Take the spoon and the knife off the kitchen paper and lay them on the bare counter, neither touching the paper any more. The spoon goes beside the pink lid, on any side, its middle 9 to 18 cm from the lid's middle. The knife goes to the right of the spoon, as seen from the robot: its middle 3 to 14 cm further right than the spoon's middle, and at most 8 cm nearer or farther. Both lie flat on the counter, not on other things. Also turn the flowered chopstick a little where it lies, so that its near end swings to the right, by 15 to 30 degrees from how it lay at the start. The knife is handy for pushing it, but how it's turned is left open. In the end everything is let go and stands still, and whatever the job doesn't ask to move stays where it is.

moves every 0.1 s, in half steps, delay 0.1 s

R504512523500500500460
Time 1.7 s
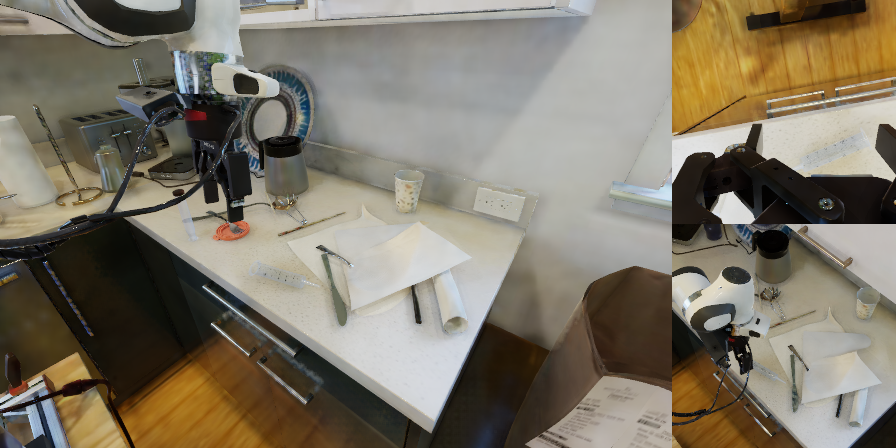C531 R454560354492599487435505576087e369482287

R507526544502502498460
R512546583505504497460
R517562614507506497460
R518574633507506497466
R523576642507508497476
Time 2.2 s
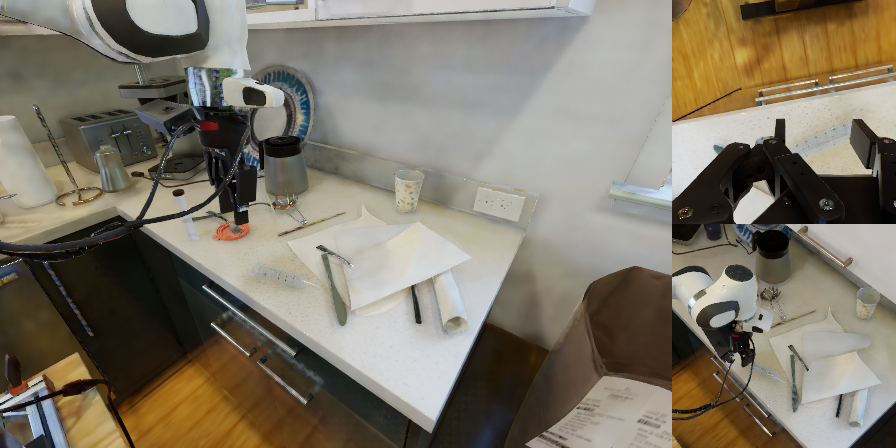C531 R456568367495599489435505576044e374482292

R526574644507508497486
R528572647506510499495
R528570647506510499500
R530570649507510497500
R530570649509510497500
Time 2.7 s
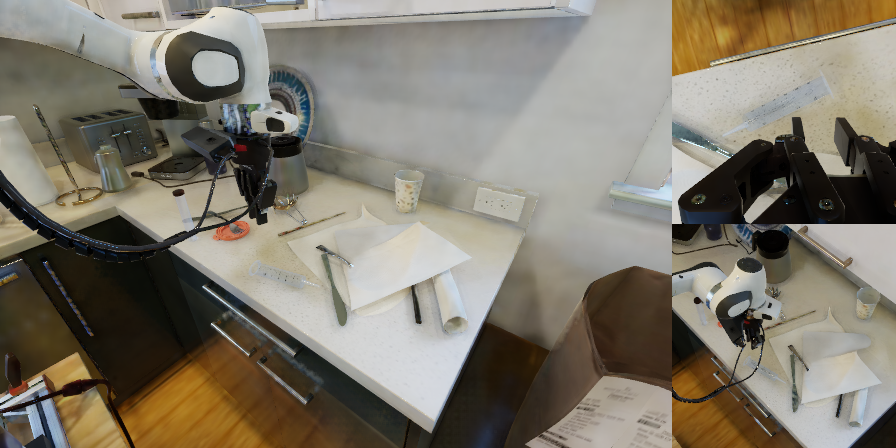C531 R459583391497600493438504578030e386485307

R529572651509508497500
R530572649509508497500
R529572651509508497500
R530570645507510497500
R531566641507510497500
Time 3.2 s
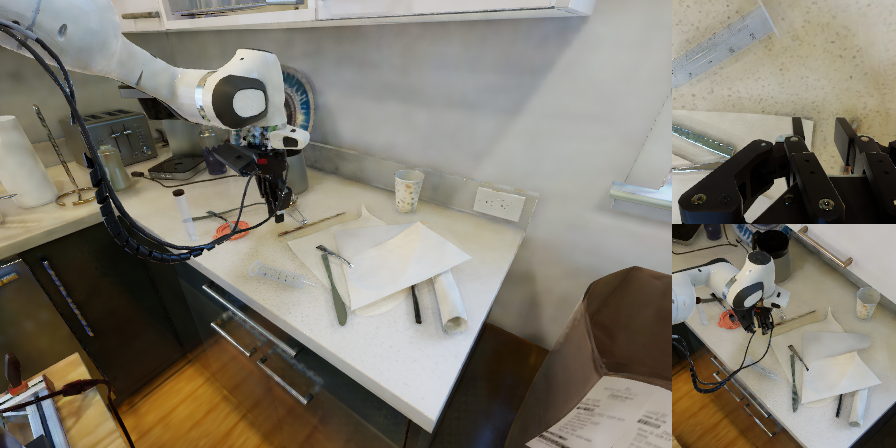C531 R462597415499600498440501580030e397492323

R529552616505508497500
R527540594505506497500
R522520561
R518504536
R515494521
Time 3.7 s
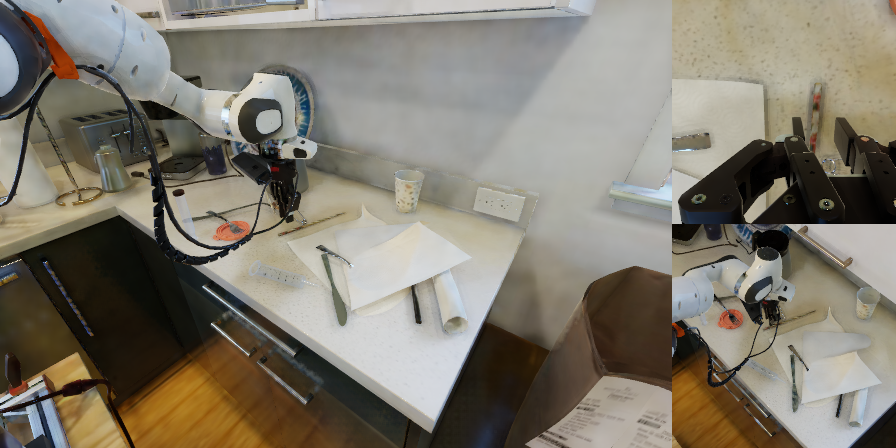C531 R465606430498600500442499581030e403501334

R510492512
R507492509
R507494507
R505496507
R505496507
R505496507
R505496507
R505496507
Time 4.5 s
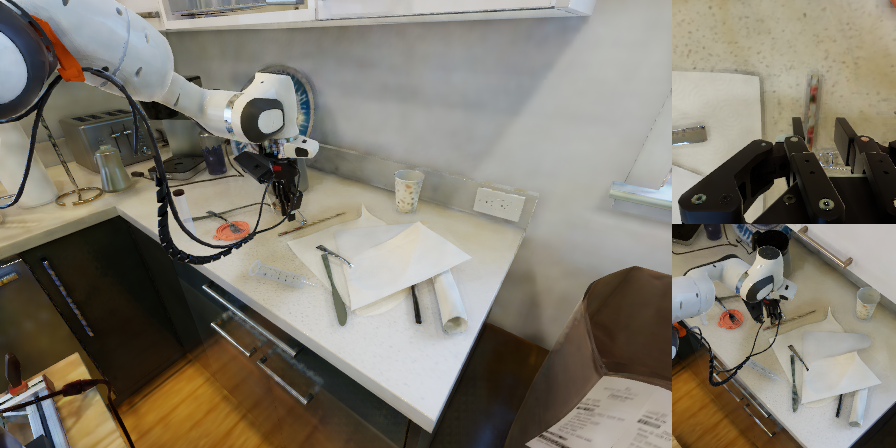C531 R465605431499600501442499582030e404501335

R505496505
R504498503
hold
hold
hold
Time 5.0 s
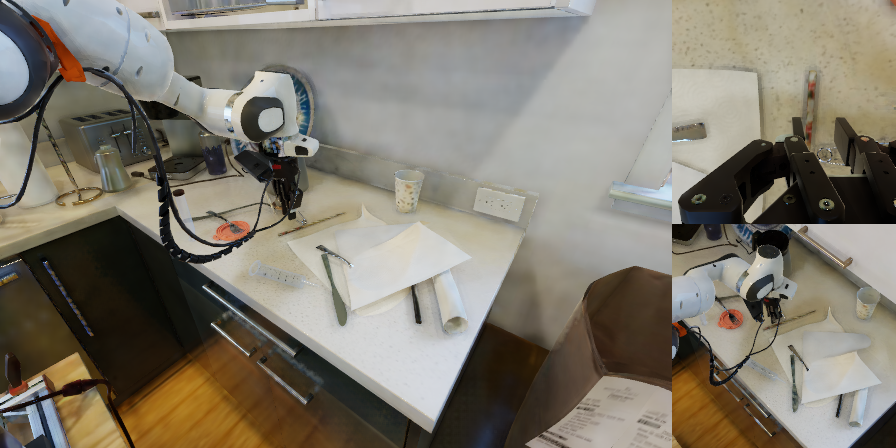C531 R466604432500600501443499582030e404502335

R504506501
R506510503
R508514503
R509516506
R509516506
R509514506
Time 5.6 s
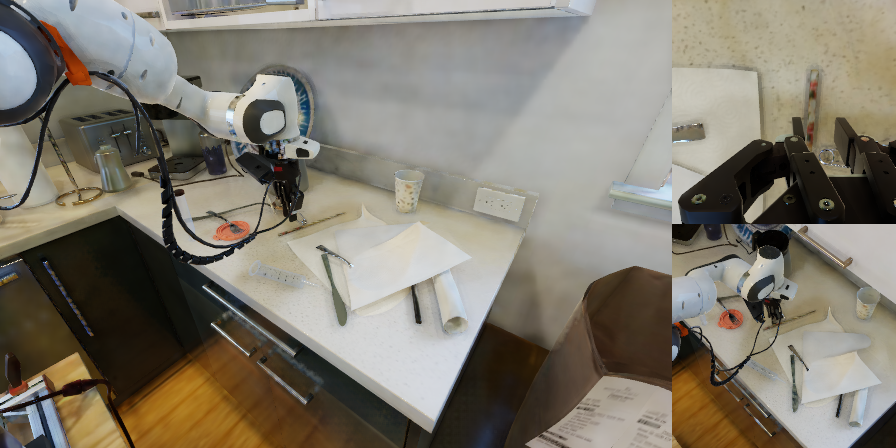C531 R466607432500600500443500582030e405503336

R511516506
R513516506
R513514506
R511516506
R510518504
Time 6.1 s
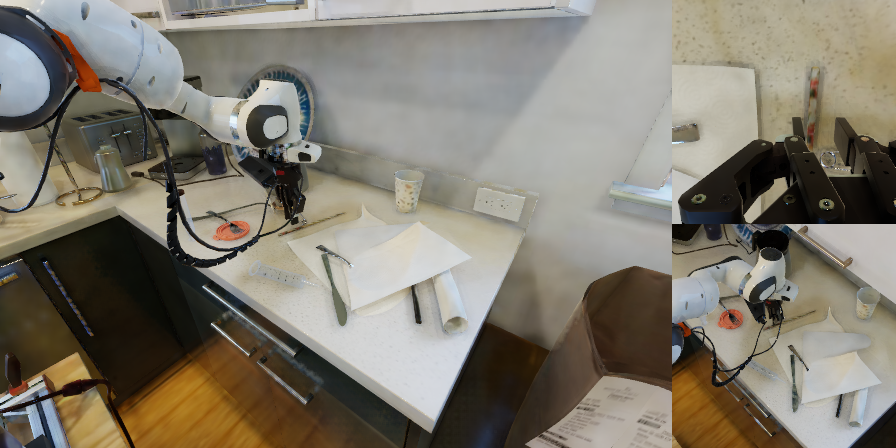C531 R467609433499600500443500582030e406504337

R510514502
R508514501
R508516499
R508512499
R508514499
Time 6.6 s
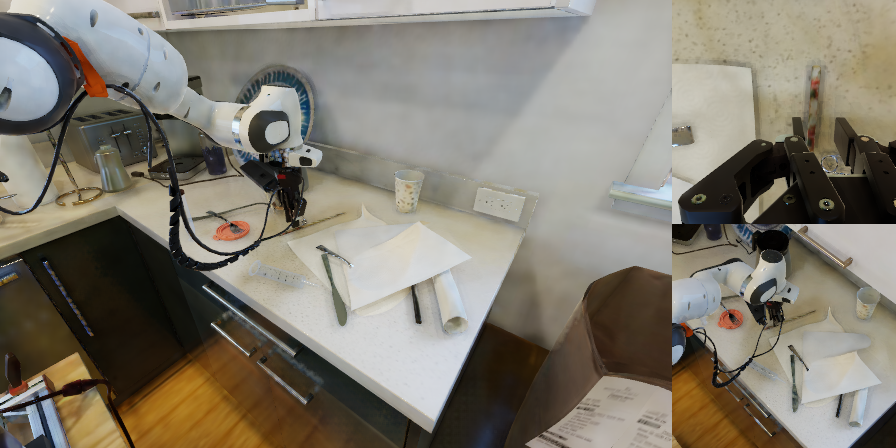C531 R467612433499600500443500582030e407505338

R506516499
R507514497
R507516497
R507518497
R507514497
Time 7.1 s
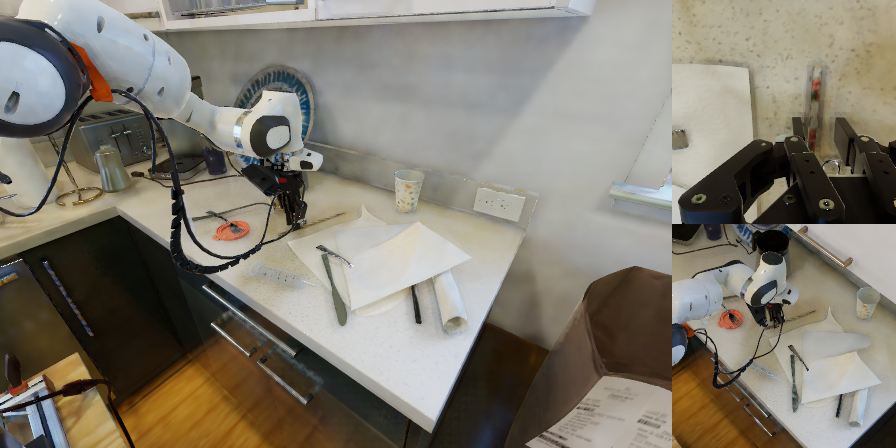C531 R467615434499600500443500582030e407506339

R505516495
R505516495
R505514495
R505516495
R505518495
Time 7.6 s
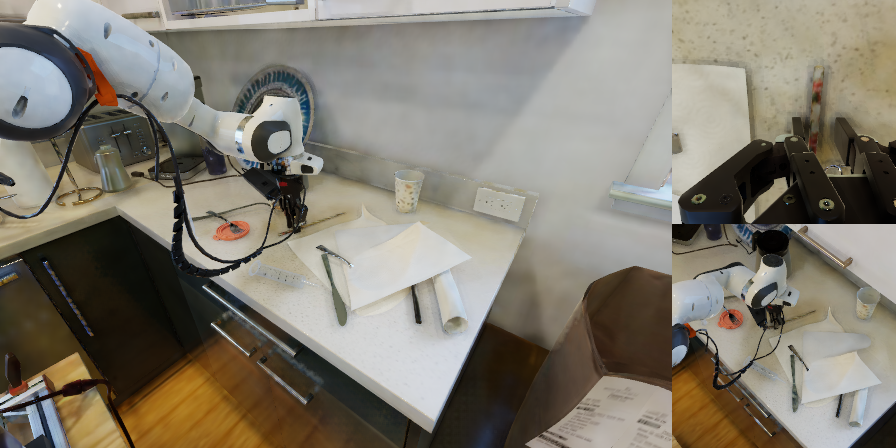C531 R468617434499600500443500582030e408507340

R505514493
R505520493
R505526493
R503526492
R503526492500500498470
R500500500500500500470
R500500500500500500474
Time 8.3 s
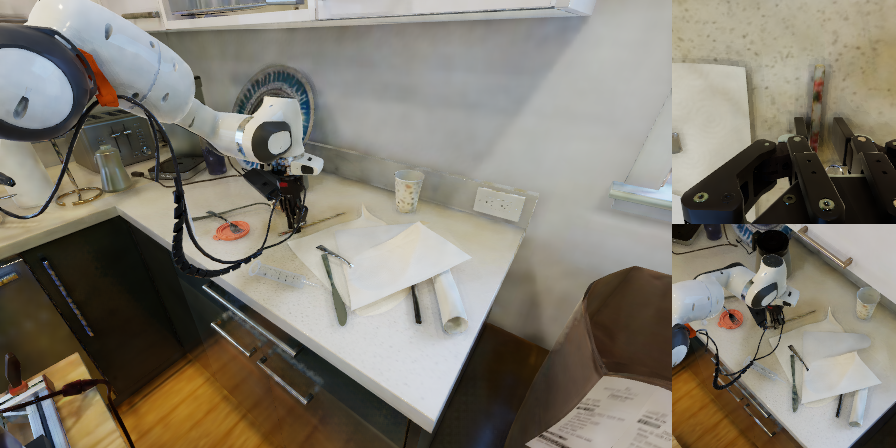C531 R468617434500600500443500582016e408507340

R500500500500500500484
R498502500500500500493
R498502500500500500494
R501498496500494500494
R503496494500490500494
R510496489500476500494
R514494486500462500494
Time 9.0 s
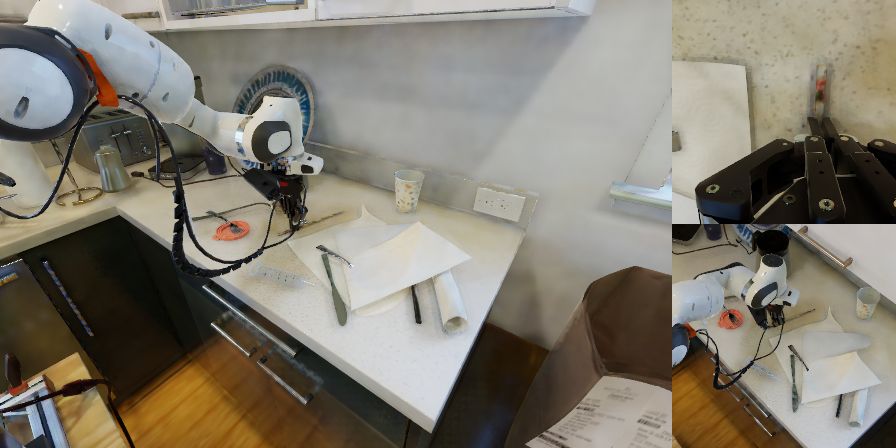C531 R468617434500600500441500581006e408507340

R519494481500452502494
R524496480500448502494
R522498479500452502494
R519500483500456502494
R512502488500466502494
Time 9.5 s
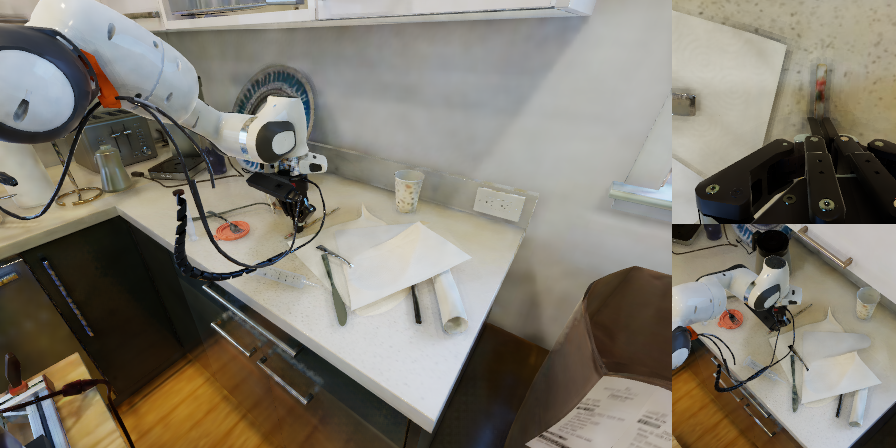C531 R472617432501600500422501562006e409507339

R508502491500476502494
R505502493502484502494
R503500494502488502494
R503502494502492502514
R503502494502494502514
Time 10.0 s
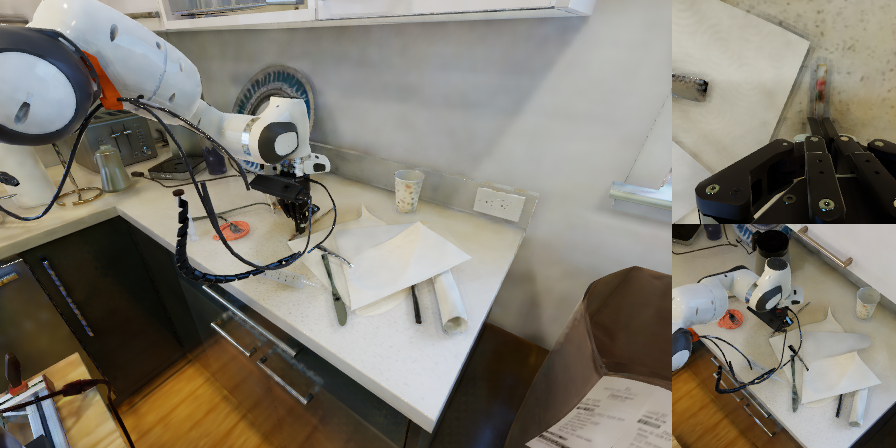C531 R473617431500600500417501556006e410508338

R501500496500494502513
R501500496500494502500
R501500496502494502500
R501500496500494502500
R503500496500494502500
R503500496500494502500
R503500494500494502500
R501500494500494502500
R501500494500494502500
R501500494500494502500
R501500494500494502500
R501500494500494502500
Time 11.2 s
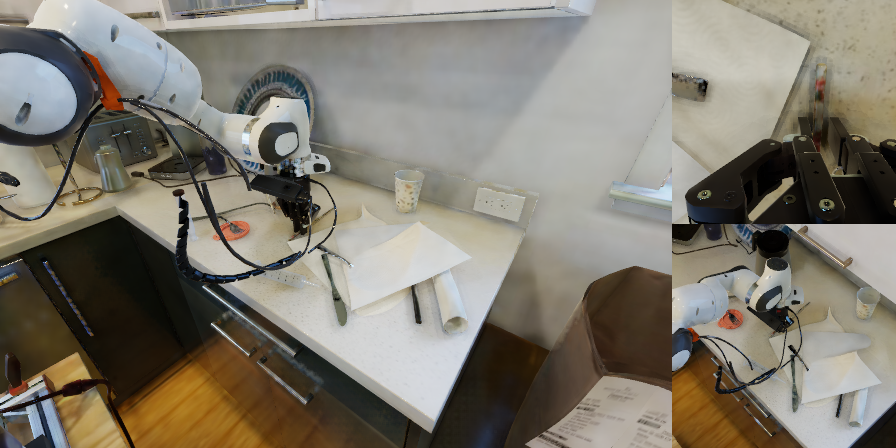C531 R473617431500600500417500555020e410508338

R501500494
R501500494
hold
hold
hold
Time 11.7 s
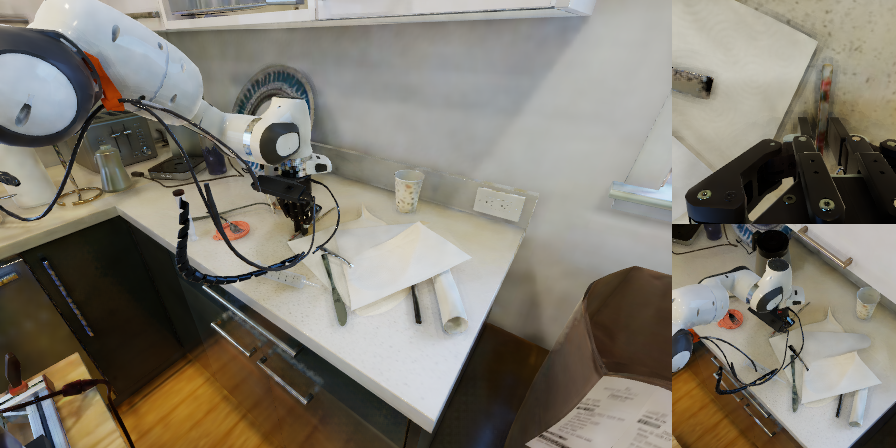C531 R473617431500600500415500553020e411508338

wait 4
R498476500500498500508
R498452500500494500508
R505428495502472500506
R510412488502452500500
R523416471502438498500
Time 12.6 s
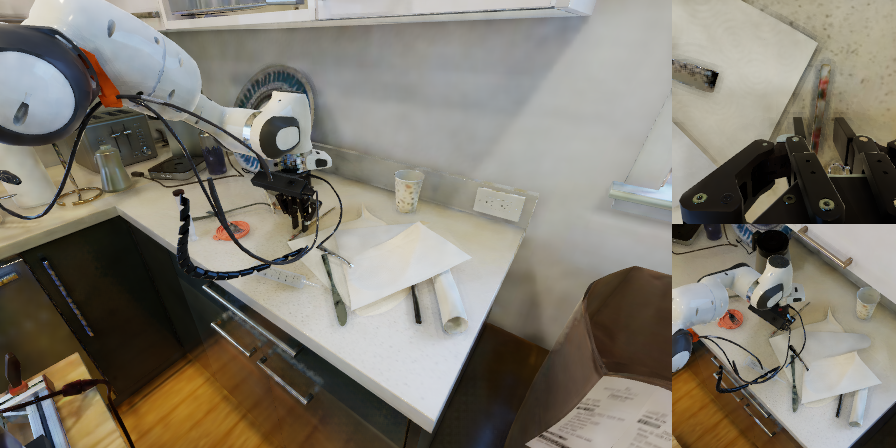C531 R473611430499600499410499544028e411506336

R532428457502432498500
R545452439502430498500
R553472426502428498500
R557488414500428498500
R558496408500426498500
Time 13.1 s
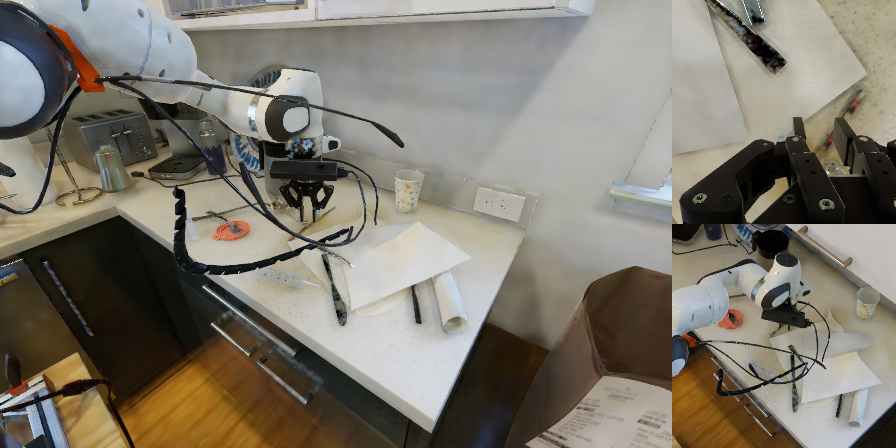C531 R482603420498600500400498501028e412503330

R556498408501426496500
R556496410503426496500
R555496412503426494500
R557496414505426495500
R548496429505438493500
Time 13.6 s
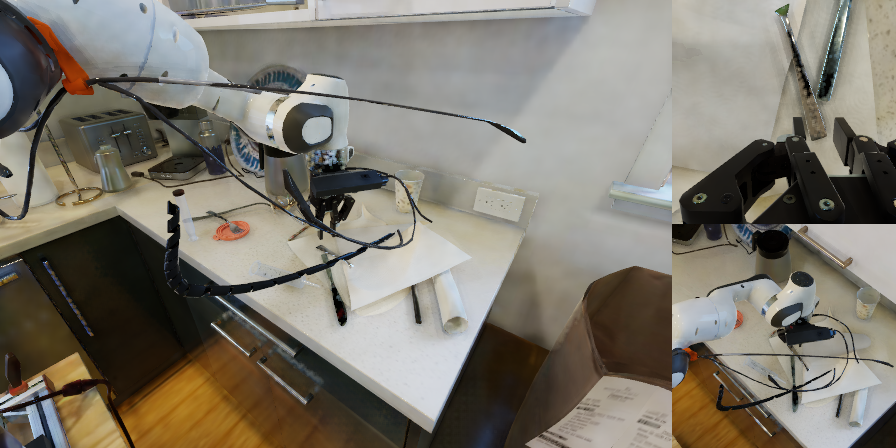C531 R494605403496600498411496455028e416502324

R542496444505448493500
R523494469505466493500
R510492488503480492500
R502490500504490490500
R499490504504496490500
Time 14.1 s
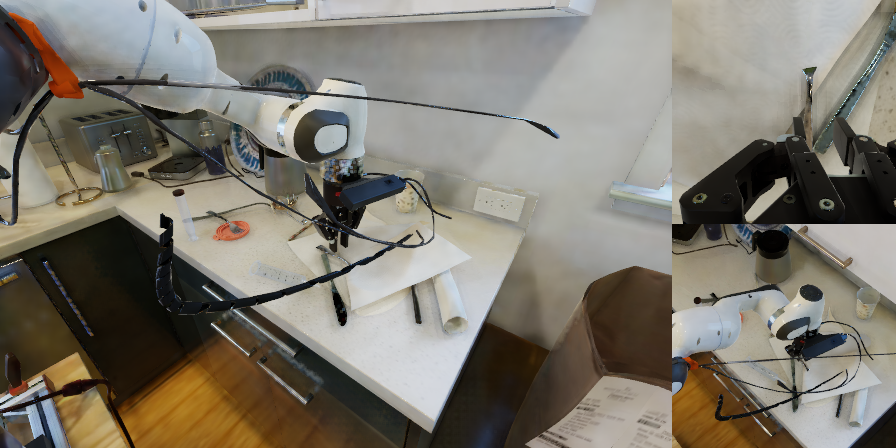C531 R499605396496600498422495437028e417501320

R502490502504498490500
R504490499503498492500
R504490499503500492500
R504490499503500492500
R504490499503500492500
R504490499503500492500
R504490499503500492500
R505492497503500492500
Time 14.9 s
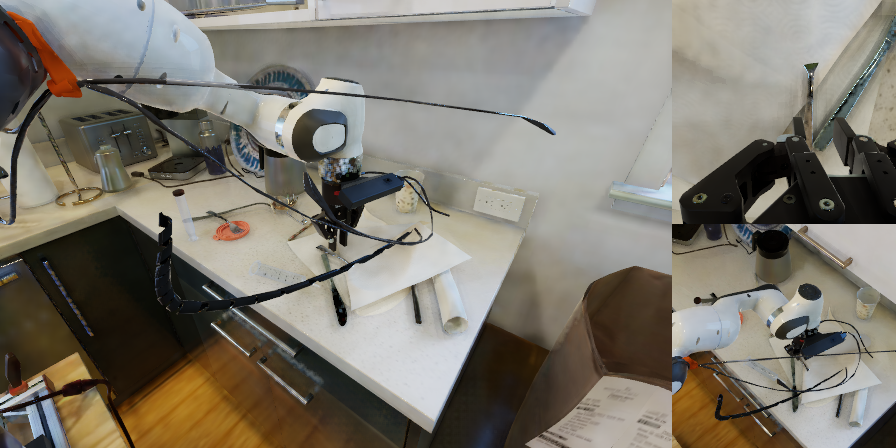C531 R499605396497600499423497436028e417500320

R503494496503500494500
R501498496
hold
hold
R504502499
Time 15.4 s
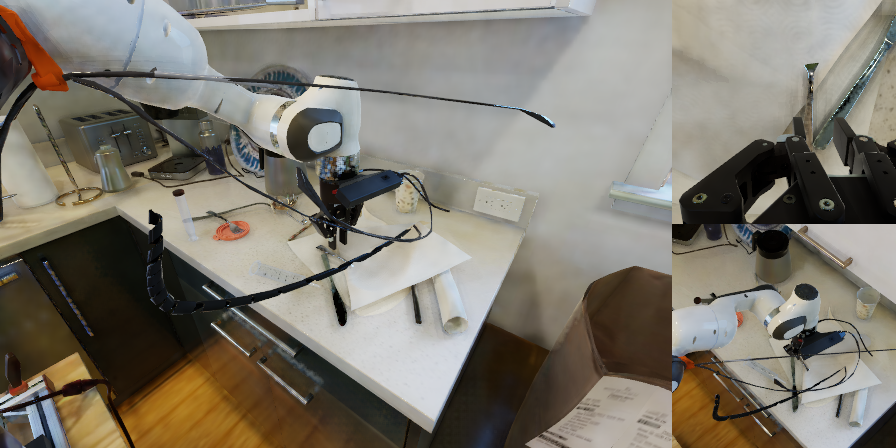C531 R499604396499600500423499436028e415499319

R504500499
hold
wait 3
R507516497
R511530494500502500500
R516548489498504500500
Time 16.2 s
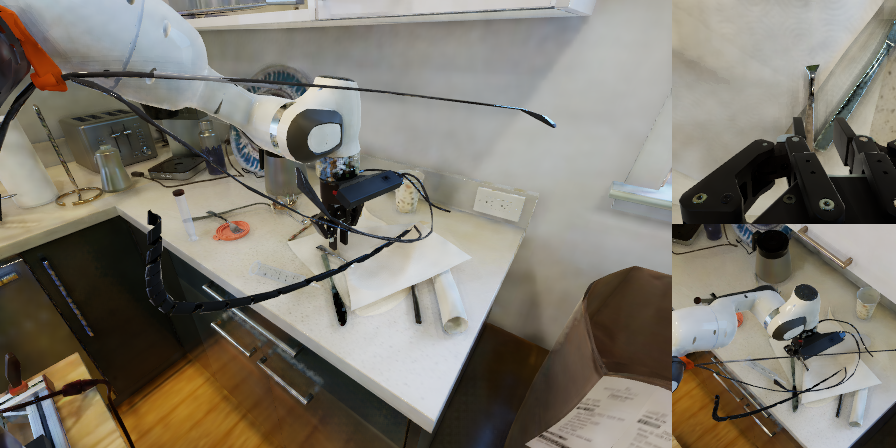C531 R499605396500600500423500437028e416500319

R522562488
R519564493
R516560501
R511546506
R509532510
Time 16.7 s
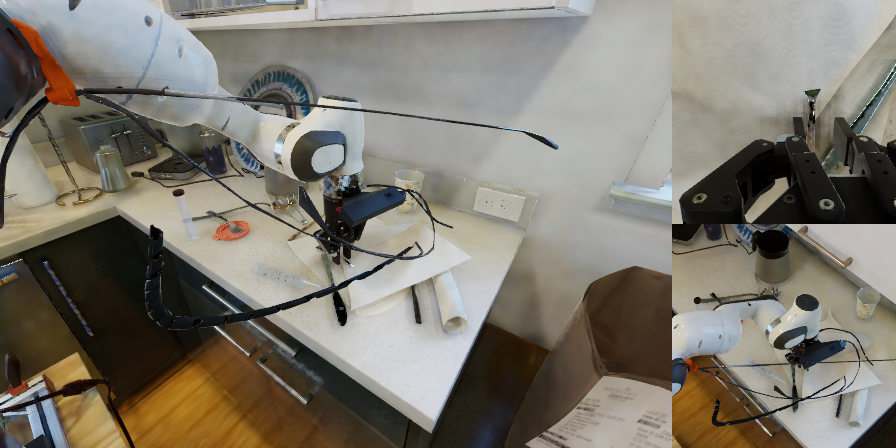C531 R501613393500600499422499437028e418501320

R509520510
R509514508
R509512508
R507512507
R507512507500504500472
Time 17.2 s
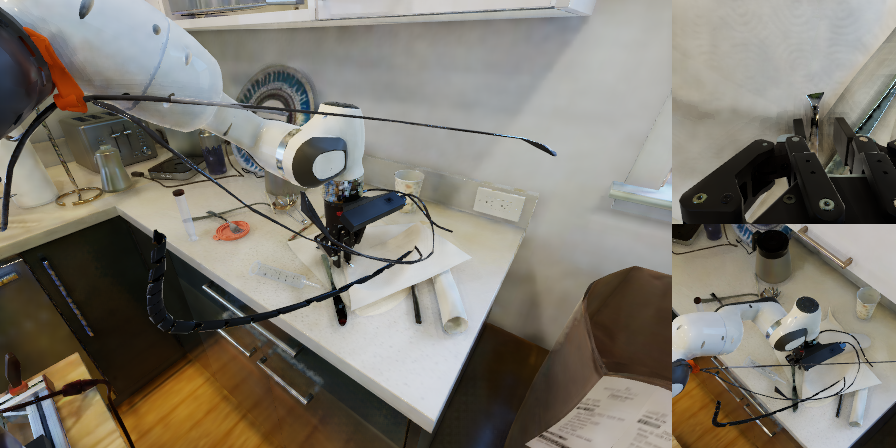C531 R501614393500600500422499437028e418502320

R507512507500504500472
R507512507500504500476
R507512507500502500485
R507512507500502500492
R507512507500502500493
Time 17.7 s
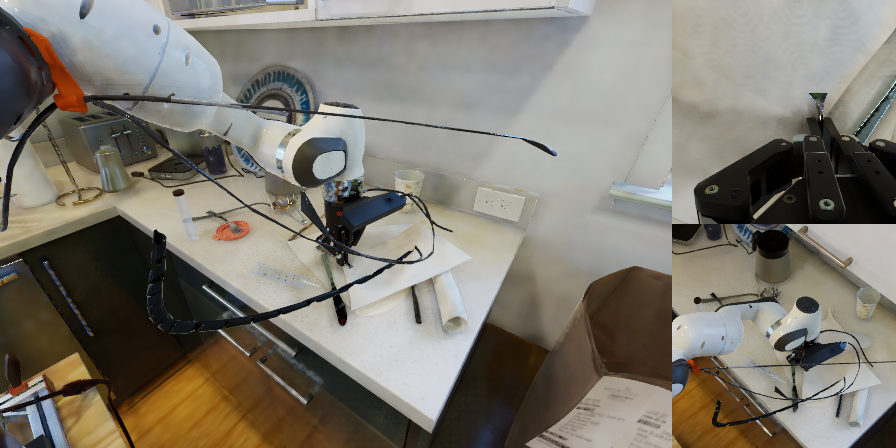C531 R501614393500600500422500437007e418502320

R507512507500502500493
R505512507
R505510507
R505510505
R505510505
R505510505
R505510505
R505510505
R505508505
R503508505
R503508505
R503508505
R503508505
R501484504
R501458504
R491424507500524502493
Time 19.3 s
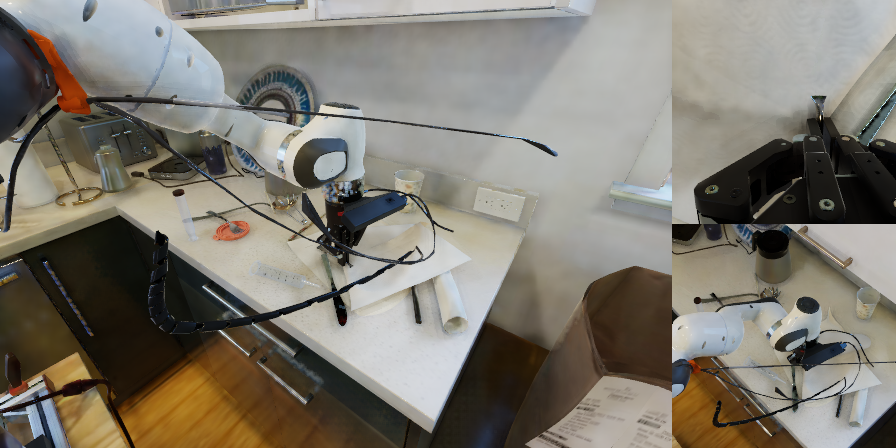C531 R502614394501600500422501438007e418502320

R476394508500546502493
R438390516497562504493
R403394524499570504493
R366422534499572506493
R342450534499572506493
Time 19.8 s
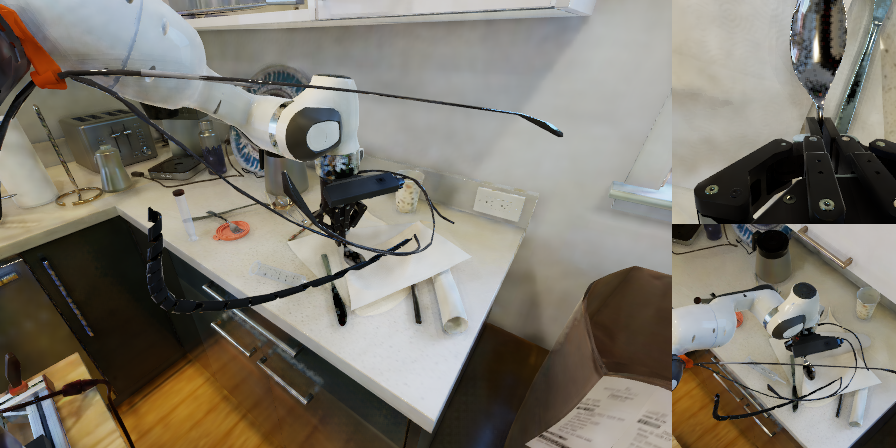C531 R496601399502600500405502468005e412498320

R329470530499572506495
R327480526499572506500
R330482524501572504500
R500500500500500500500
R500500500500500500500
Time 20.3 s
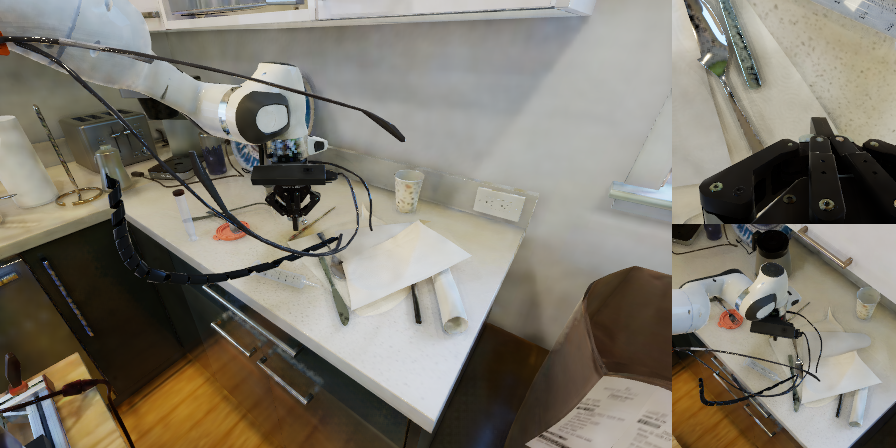C531 R470599409501600498400501506000e402493320

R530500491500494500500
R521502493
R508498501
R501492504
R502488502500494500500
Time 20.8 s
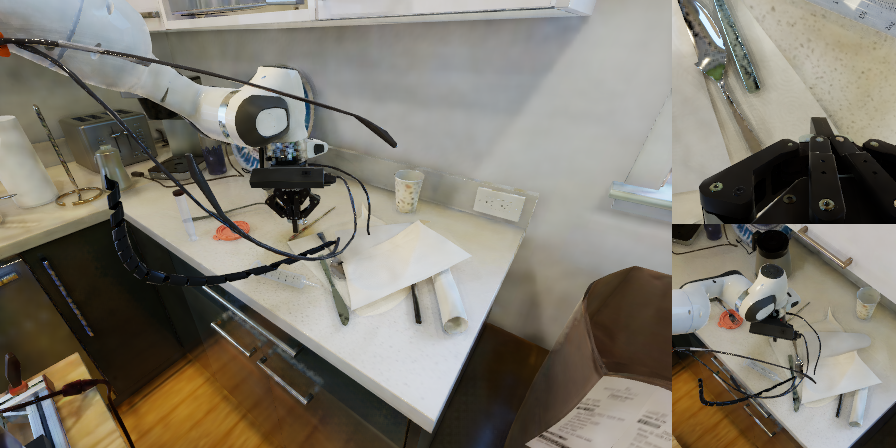C531 R474601407501600498400501506000e402493320

R500488502
R500488502
R500490502
R500490502
R523496506500478502525
R547502512502464502525
R576510517501446504521
R596516520501436504512
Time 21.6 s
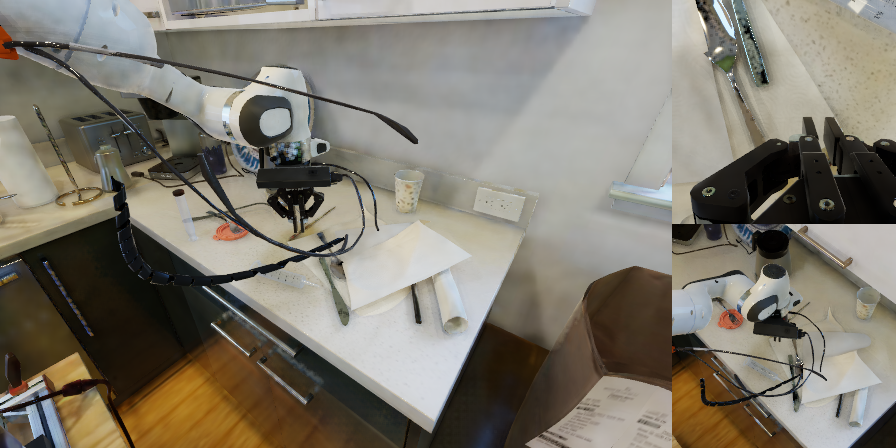C531 R478601408501600499400501493022e405495322

R592516522501440504500
R576514521499448506500
R544504518499464506500
R518494513497478506500
R501486508497486506500
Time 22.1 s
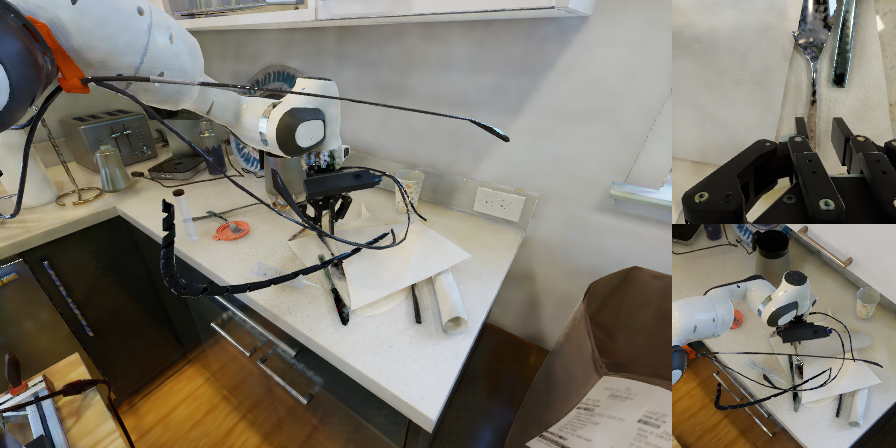C531 R492606411501600501406502467025e414501325

R493482503497490506500
R492482501497492504500
R492484497497494504500
R490484496497494504500
R490484496497494506500
R490484496497494506500
R490484496497494506500
R492486497497494504500
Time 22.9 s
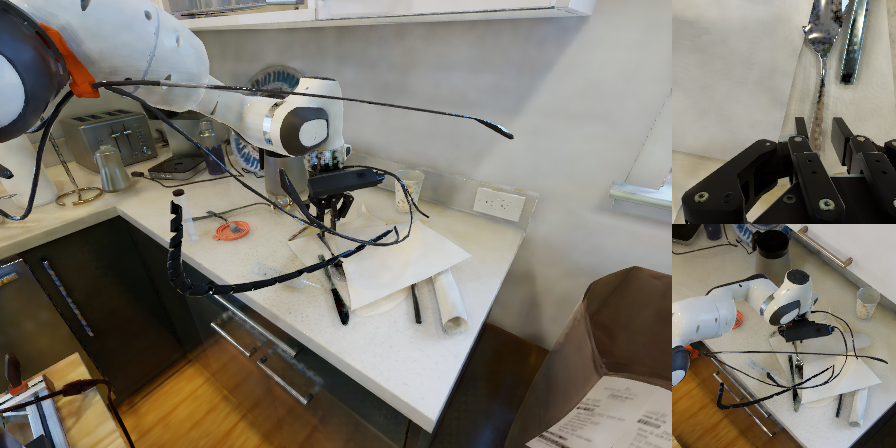C531 R493606411501600501406501466025e415502326

R492486497497494504500
R492488497499496504500
R494490497
R494490497
R492490497
R492490497
R492490497
R492490497
R492490497
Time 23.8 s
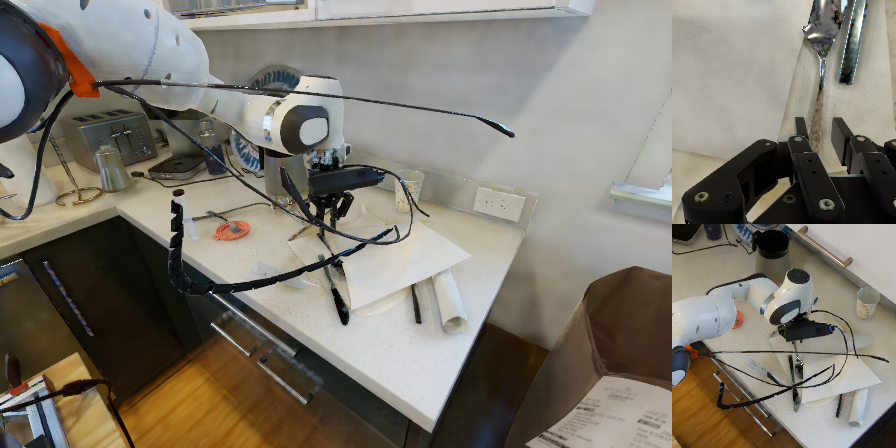C531 R492605411500600500406500465025e415502326

R494490499
R496492499
R496494499
R496498499
R496498499
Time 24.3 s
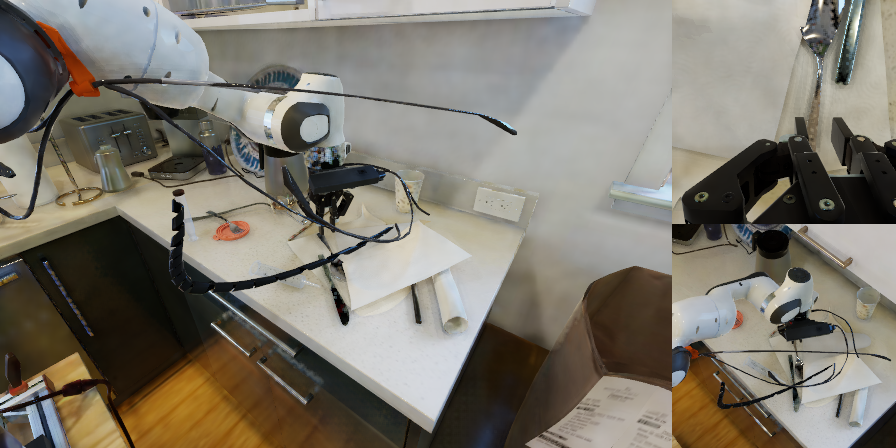C531 R492604411500600500407499463025e415503326

R496498499
R497512493
R498528488
R499548480500498500500
R502564474
R505564481
R506558489
R505540495
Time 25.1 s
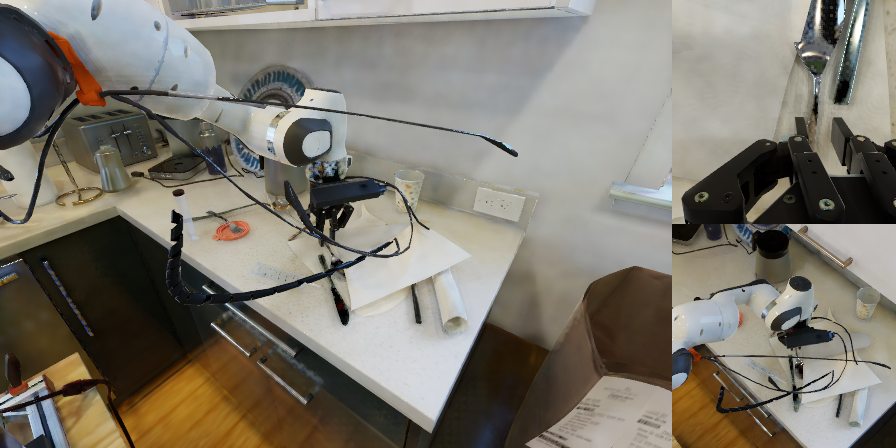C531 R492613407497600499407497463025e417503326

R504526499
R506514501
R506510501
R506508499
R506508499
R506508499503498494475
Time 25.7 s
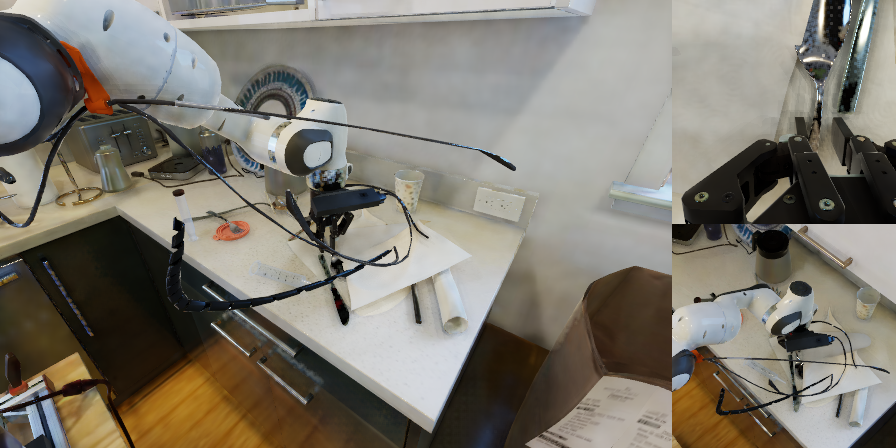C531 R492615407497600499407497463025e418504326

R506508499503498494475
R506508499501498494479
R504508499501500496488
R504508499501500496491
R504508499501500496491
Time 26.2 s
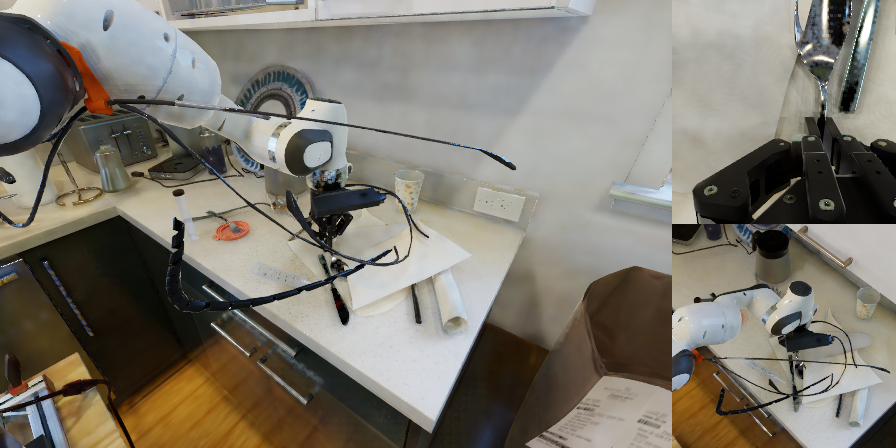C531 R492615407497600499407497462009e418504326

R504508499501500496491
R504508499
R504508499
R504506499
R504506499
R502506498
R502506498
R500506498
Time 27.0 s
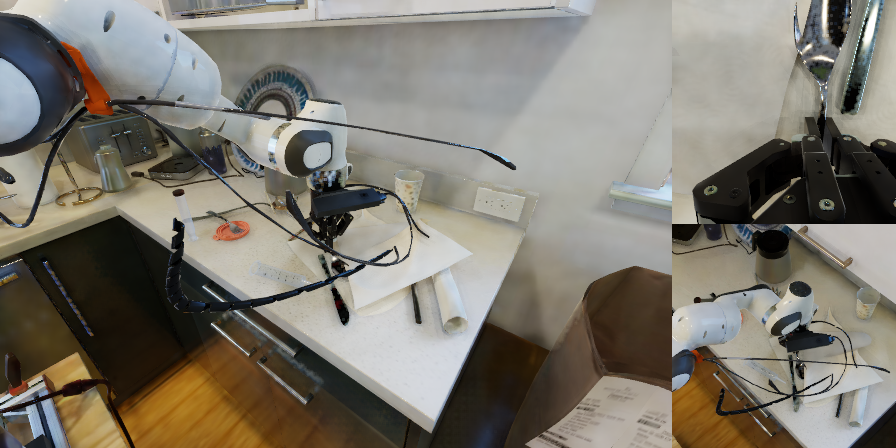C531 R492615408498600500407498462009e417504326

R500506498
R500506498
R500506498
R500506498
R500506498
R500482498
R501458496
R490422498500520498491
R480390501500540498491
R440386504498558500491
R403394510498568502491
R366426514499570504491
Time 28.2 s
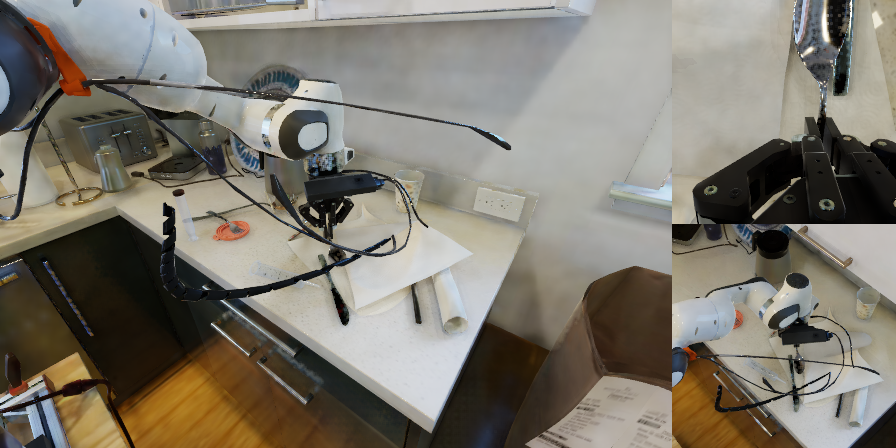C531 R490603409501600501402502482009e412500324

R344456512499570506491
R335476505499570506491
R335484503499570506491
R339486503500568502491
R341488506502568502491
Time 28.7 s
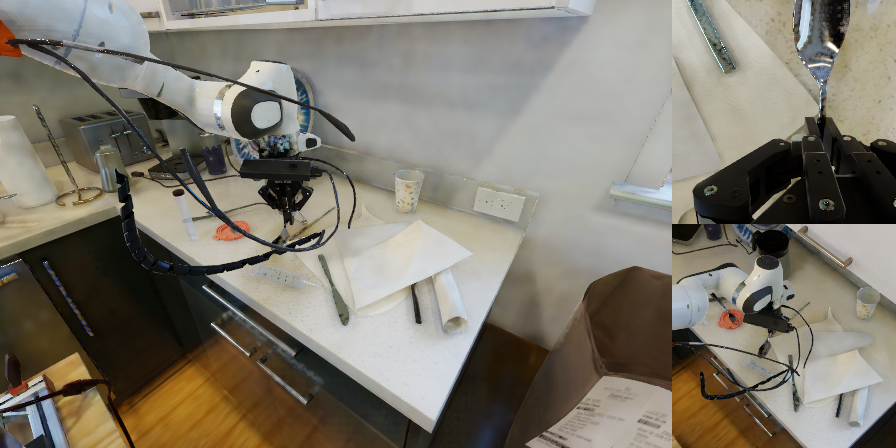C531 R463599415500600499403500522009e400493322

R361508505502570500491
R380528502504572501491
R422540495504556503491
R455542490504538503491
R479524490502522502491
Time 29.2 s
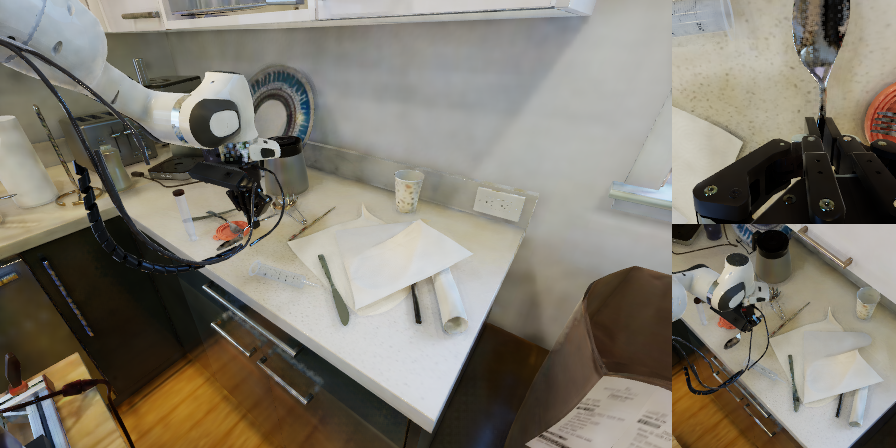C531 R444605416501600499416501554009e393490320

R489508494502514502491
R492496499502510502491
R494492501502510502491
R494492501502508502491
R494492501502508502491
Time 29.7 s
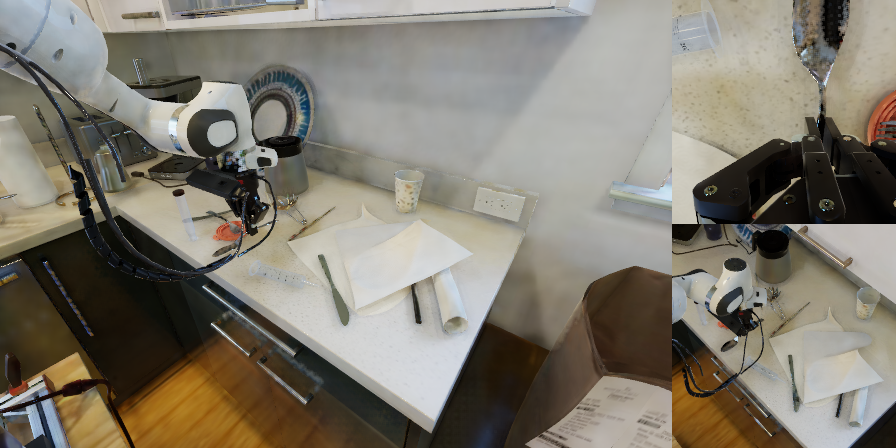C531 R444607416501600499417501556009e393490321

R494492501502508502491
R494492501502508502491
R494492501502508502491
R494492501502506502491
R494492501502506502491
R494492501502506502491
R492492501502506502491
R492492501502506502491
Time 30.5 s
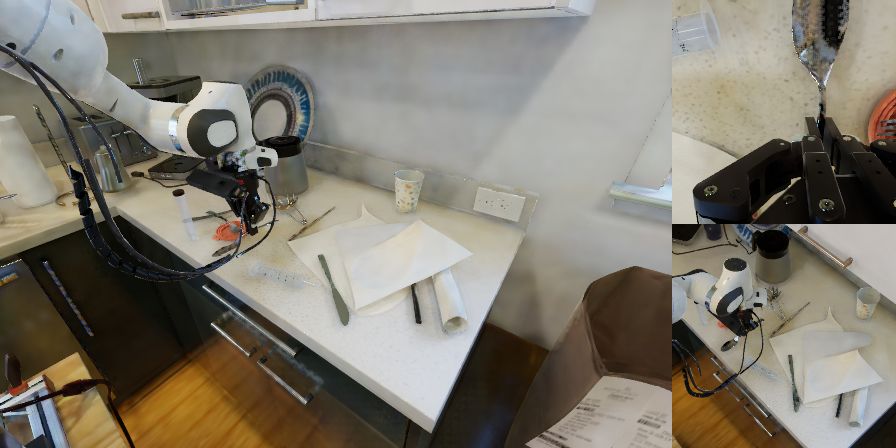C531 R444607416501600499418501557009e393490321

R492492501
R492492501
R492492501
R492492501
R494492501
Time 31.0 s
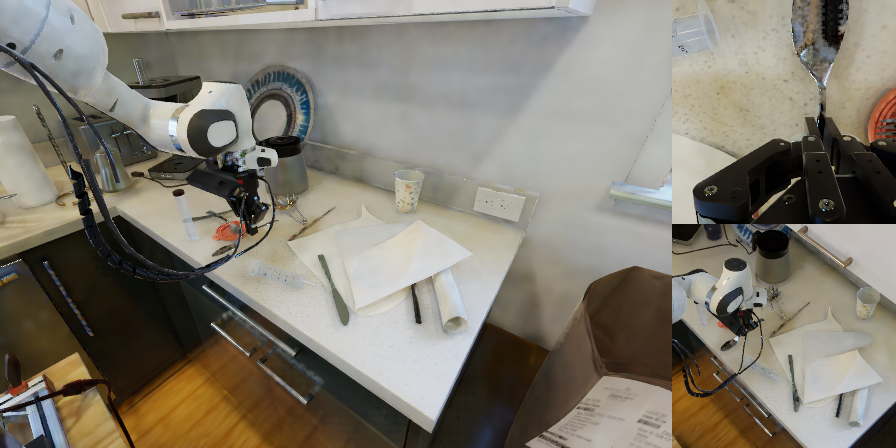C531 R444607416500600500419500559009e393490321

R494492499
R496494499
R496494497
R496496497
R496496497
R496496497
R498508500500506502491
R498522500500510502491
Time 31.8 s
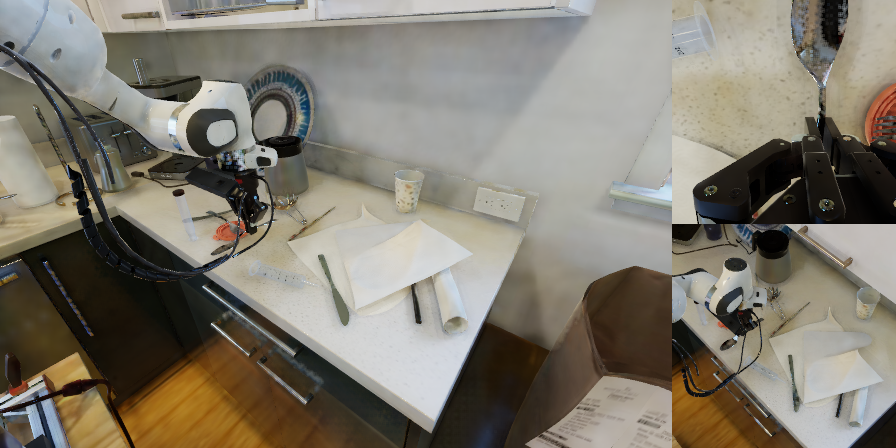C531 R443607416500600500420500560009e393490321

R500536502500516500491
R503550507500520500491
R505552507500514500491
R507552509498508500491
R507540509
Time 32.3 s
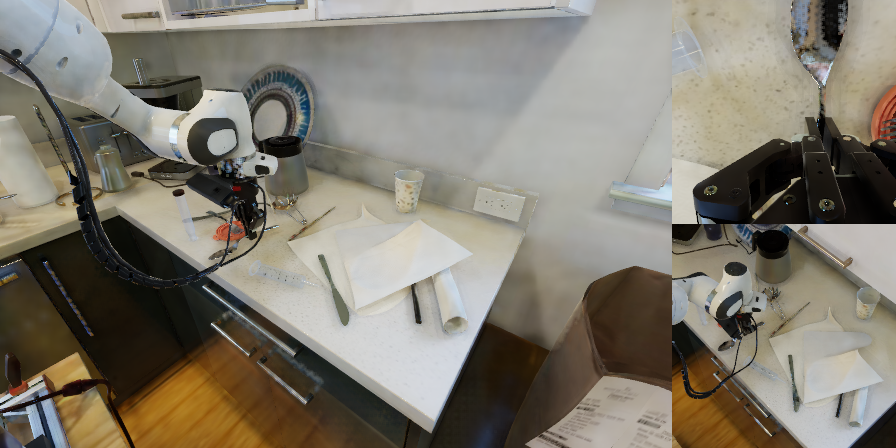C531 R443612416499600501426499567009e394490322

R507530507
R507520507
R509514508
R509512508498500498514
R509512508498498498511
